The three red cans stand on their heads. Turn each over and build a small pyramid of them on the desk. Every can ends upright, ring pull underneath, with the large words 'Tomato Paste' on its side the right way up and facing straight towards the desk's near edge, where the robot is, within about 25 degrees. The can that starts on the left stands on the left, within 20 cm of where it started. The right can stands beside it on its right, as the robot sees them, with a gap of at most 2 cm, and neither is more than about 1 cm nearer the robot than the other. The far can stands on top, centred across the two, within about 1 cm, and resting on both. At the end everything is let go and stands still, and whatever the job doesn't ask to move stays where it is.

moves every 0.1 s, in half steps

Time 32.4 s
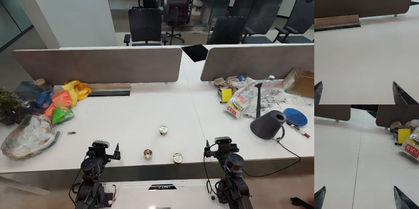C550 R581678338495527596599487509088 L434679334510527596599506488088

R480496504486490501483 L484496501500500500482
R462492505474480502483 L470492505500500500482
R412484501458464500489 L451482508502502500490
R375488495444454497500 L439470511504504502500
R358498484437454491500 L447468511506506501500
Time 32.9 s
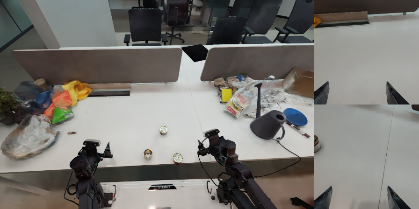C550 R561677338473556578592493538071 L422679335507530595600503492071

R362506480439460485500 L465470511508510503500
R361510474442462479500 L487478507506508503500
R363510474446462475500 L496484504506504503500
R365512471451464470500 L502490502
R365514467453462468500 L502492502
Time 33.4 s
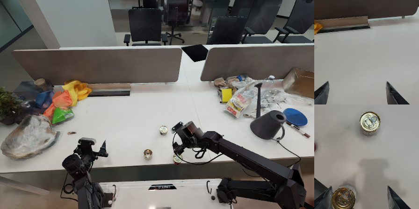C550 R527678334469589535573499568071 L419676336510527596599505489071

R367516465457462464500 L502496500
R368518463458462459500
R372522461462462455500
R376526458466462453500
R411530463477472466500
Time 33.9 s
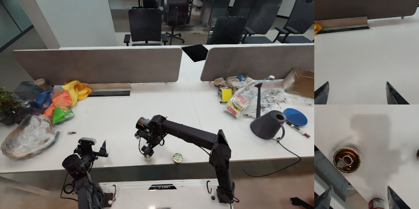C550 R492684328493600502551502586071 L419676336510527596599505488071

R445532469486484477500
R481514484493494489500
R497502494496498494500
R508494495
R506494496
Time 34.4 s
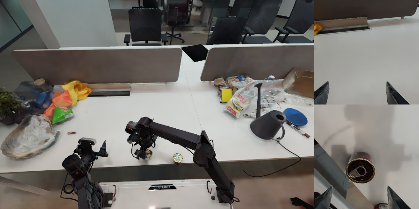C550 R487687326500600498547502588071 L419676336510527596599505488071

R508496495
R506496496
R504498496
hold
hold
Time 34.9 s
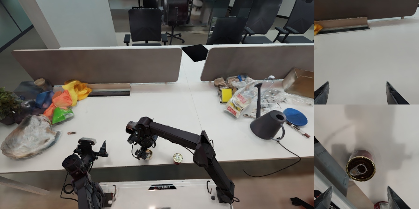C550 R488687326501600496547503588071 L419676336510527596599505488071

hold
R498526500
R496554500
R494572503
R492574505
R492560505
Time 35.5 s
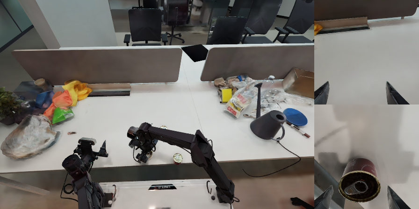C550 R488700325502600496547503588071 L419676336510527596599505488071

R494546504
R494526503
R496516502
R498508502502500502489
R500508502502500502489
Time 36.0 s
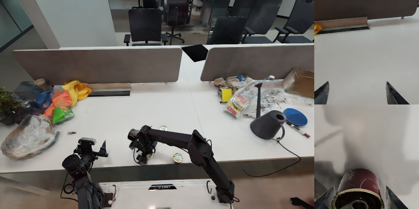C550 R487705325501600496547503588064 L419676336510527596599505488071

R500504502500500502460
R498500502502500502460
R498498502502500502460
R498498502502500502460
R498498502502500500460
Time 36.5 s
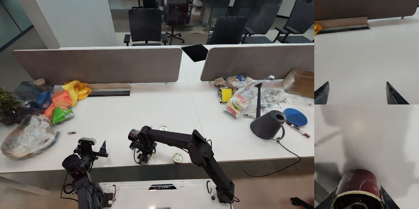C550 R487705325501600496546503589052 L419676336510527596599505488071

hold
hold
hold
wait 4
R502478502 L508488501502510496500
R504456502 L516476501503520490500
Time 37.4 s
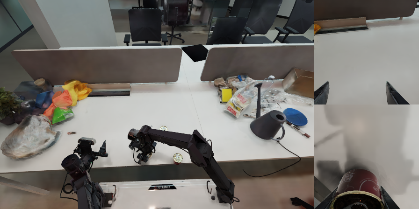C550 R487703326500600497546503589052 L419675336514526596599503485071

R515428507494526519490 L546466500504536482500
R523406510489554537490 L572466500504546478500
R521408516483578558490 L588472499502548474500
R514424519478588566490 L590478496500546474500
R507442513468584571490 L590482496498544474500
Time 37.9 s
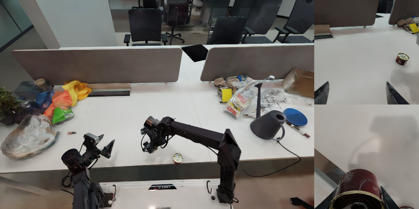C550 R494686328466594495577531556052 L437668336550519585587486452071

R501442516466580573490 L588482499496544476500
R500444518462570575490 L588484499496542478500
R500442518460562576490 L588484499494540480500
R502444518458550576490 L586486497494540480500
R502442518458544574490 L584488499492540483500
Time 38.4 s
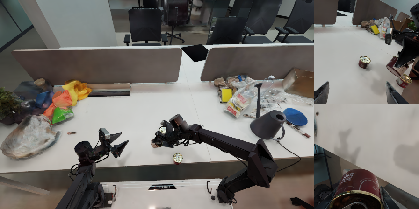C550 R498677331422563502563578497052 L458666336579512561561470427071

R501442516458532574490 L586486499492540483500
R503440514460522572490 L586486499493540485500
R507442511462512568490 L586488497491542485500
R509442511465506563490 L586488497489542487500
R509448507469496557490 L586490497487544489500
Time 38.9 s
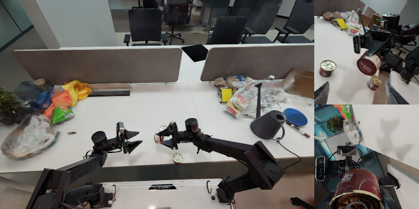C550 R500669334402521505518590460052 L480664336596506529529457414071

R510454505470490551490 L586492497487546489500
R508462501479486538490 L568496494487540491500
R506468497486486527490 L550498494489532493500
R503478494495490516490 L524498496494518497500
R503486494501494508490 L508500497498506500500
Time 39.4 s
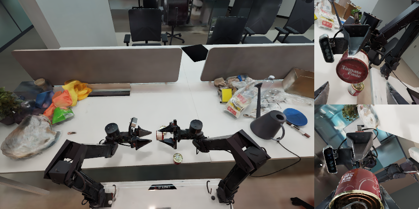C550 R501664335400500497501584446052 L492663335600502504504450414071

R504492496504498504490
R502496498
R502496498
R502496498
R502496498
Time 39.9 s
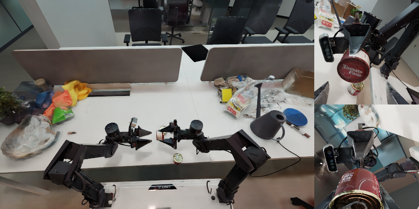C550 R501663335400499497501585447052 L492663335600502503504450414071

hold
hold
hold
hold
L519502508
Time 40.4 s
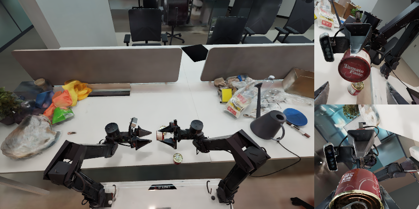C550 R501663334400499496501585448052 L493663335600502503504450414071

L536502517
L548500516
L551498512
L543498506
L533500507
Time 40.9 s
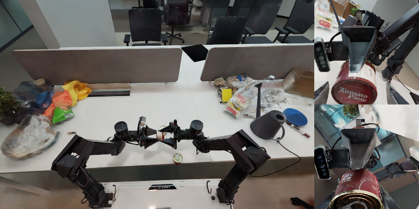C550 R501663334400499496501585448052 L503664337600503503504450414071

L519500506
L512498505
L506498501500500498460
L502498502500500498460
L500498502500500498460
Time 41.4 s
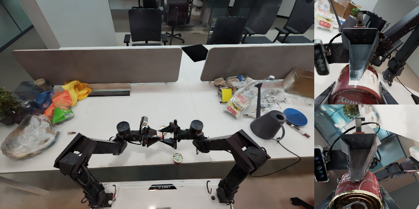C550 R501663334400499496501585448052 L505664337600503503504450414052

L500498502500500500460
L500498502500500500460
L500498502500500500460
hold
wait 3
R500500500500500500520
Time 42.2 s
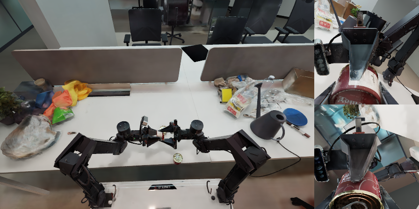C550 R501663334400499497501585448053 L505664337600503503504450414052

R500500500500500500520
R500500500500500500517
hold
hold
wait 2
R518504500 L478502498500498500490
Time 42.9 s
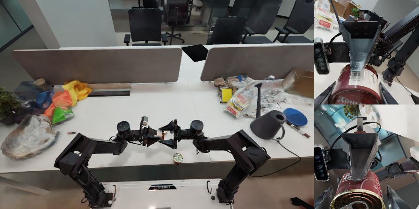C550 R502663335400498497500586448071 L505664338600503504505449414052

R538506499 L453504496498496500490
R559518491483510485500 L423514492479480514490
R569526482468518475500 L407524490460464525490
R560540477459524461500 L407542490447454539490
R550554478454528452500 L413558489441452543490
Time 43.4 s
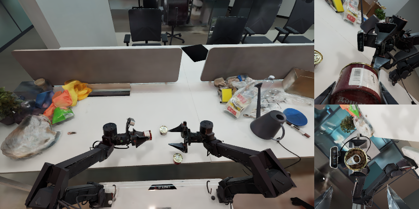C550 R515665332401514508506575434071 L486667337594522526534436431052

R542560476457526443500 L416562485442456549490
R538560477461524439500 L418558485444458551490
R536560473466520435500 L422558483446462555490
R533558469468516432500 L424560480447464557490
R533556469474512428500 L426560478449470561490
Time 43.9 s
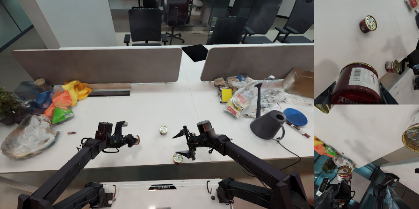C550 R522675326421560513524549416071 L467678335563569535578442476052

R532554471478510426500 L426560478449474561490
R532556471481504421500 L428562476447478563490
R532556473483502419500 L428562476447480565490
R530554473487498417500 L430570476447484567490
R528552476489494417500 L430576474447488567490
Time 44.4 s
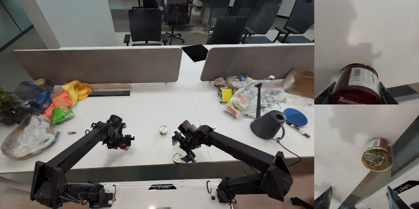C550 R525686321469595504547519414071 L451691333515598509599485504052

R525544482492492430500 L448572476464494543490
R521536488495494444500 L464562479480498522490
R517520492499498466500 L483534485491498507490
R516508495499500484500 L491516489494500504490
R514502497499502492500 L495504490
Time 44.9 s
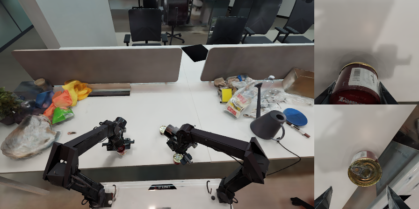C550 R526692319496600501555503416071 L446700331502600499600498507052

R512502497499502494500 L495504488
R512502497499502494500 L495504486494500503490
R512502499499502494500 L495504486494500503490
R510500499 L495504486
R506500497 L495502492
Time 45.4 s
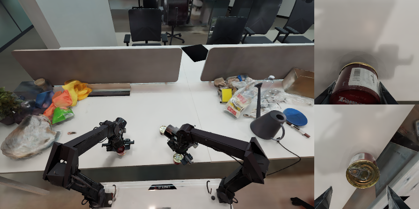C550 R527692319498600501554502416071 L445701330501600497600499507052

L498500496
hold
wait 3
L500506500
L500512500
L500514500
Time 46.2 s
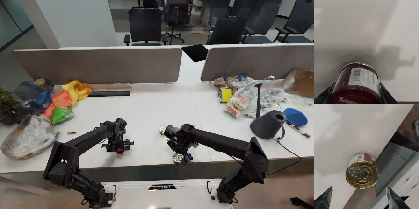C550 R528692319499600501554502416071 L445702330501600496600500507052

L500514500
L500514502
L500512502
L500514502
L500516502
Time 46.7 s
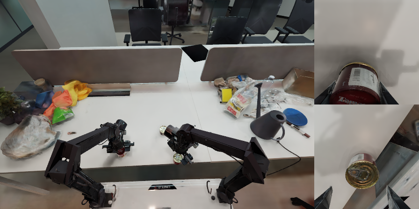C550 R528692319499600501554502416071 L445705329501600496600500507052

L500514502
L500500500
hold
hold
hold
R504520500 L500502500500500500519
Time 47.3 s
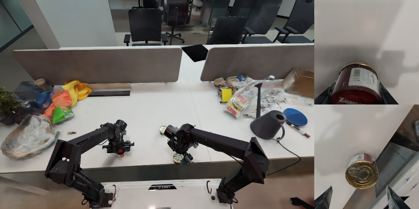C550 R528692319499600501554502416071 L445705329501600496600500507052

R508538499 L500502500500500500519
R506552499 L500482500500500500516
R500554502 L500464500
R496544502 L500438500
R496534502 L500424498
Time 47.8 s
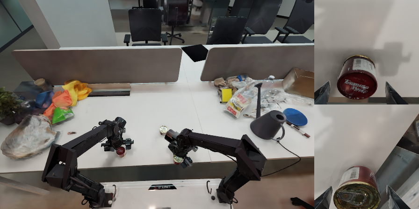C550 R529702318500600501553501415071 L445697330501600497600499507069

R496520502 L500450496
R498512502 L499482494
R500506502500498500490 L499500494
R500506500500498500490
R500504498500498500460
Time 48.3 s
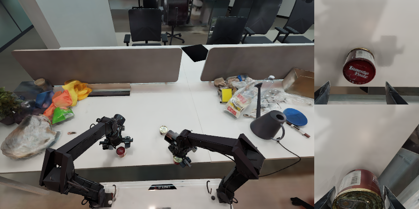C550 R529704319499600501553501415057 L445693329501600496600500507069

R500504500500498500460
R502504498500498500460
R502504498500498500460
R500504500500500500460
R500502500
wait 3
R498480504 L506486501509500487500
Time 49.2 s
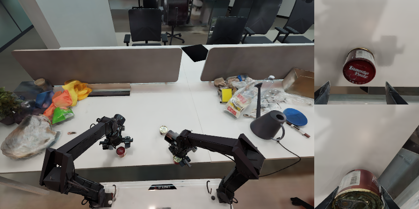C550 R529704319499600501553501415052 L445692329501600497600499507069

R495458510 L512472503518498474500
R478422524502506522490 L535454507534502451500
R465396531502510544490 L555448509543506436500
R449394532504512570490 L571444512548514428500
R440406527507512586490 L578446515550518427500
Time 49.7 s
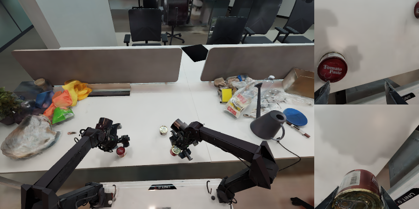C550 R523687325471595506544519412052 L454683330541588523591458499069

R434420524510504595490 L582446517552526429500
R430422526516498597490 L584442517554530431500
R430422526522490594490 L586442517557536435500
R432418526528486594490 L584440515557540439500
R436420526534476589490 L583440513559546443500
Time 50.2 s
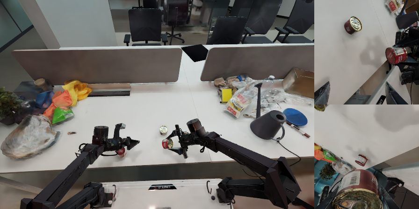C550 R511676330417555514520552417052 L472674333583545534556428459069

R442418523541472585490 L585438509562548447500
R447422519549466576490 L583442505564552452500
R455424512554462572490 L581442503567554458500
R470436505551464554490 L562454499558546469500
R484446497546470540490 L546462494548536478500
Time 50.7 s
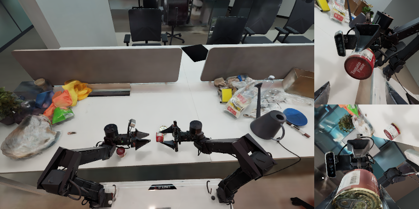C550 R502668335400507502504579439052 L490666336599507510512441420069

R491460493528482524490 L523474492529522487500
R496470494517490513490 L507484493515510493500
R500478496509494507490 L499490494508504497500
R500484496506494505490 L499492494506502497500
R498482496506496503490 L499494494
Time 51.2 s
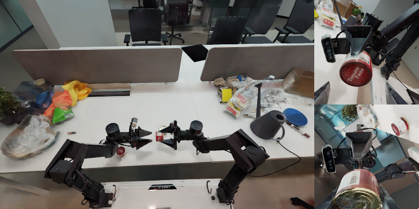C550 R501665335400500498501584445052 L492664336600503505506448415069

R498482496506496503490 L499494494
R500486500504498504490 L500496496
R500494498
R500496500
hold
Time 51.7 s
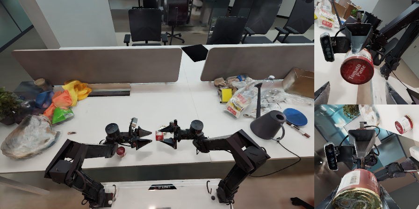C550 R501663334400498496501585448052 L492664335600502504504449414069

hold
hold
L516500505
L533498509
L545498512
L545500512
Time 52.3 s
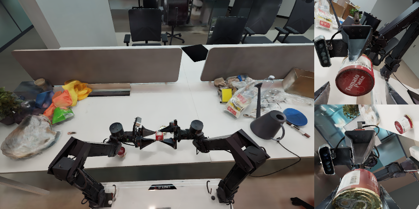C550 R501663334400498496501585447052 L498663335600502503503450414069

L537500509
L529500510
L519500508
L513502507
L506502505498498502460
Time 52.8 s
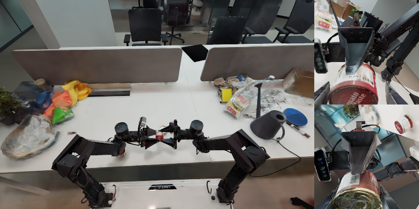C550 R501663334400498496501585447052 L503663336600502503504450414062

L504502506498498502460
L503502506500498500460
L500500504500500500460
L500500504500500500460
L502500502500500500460
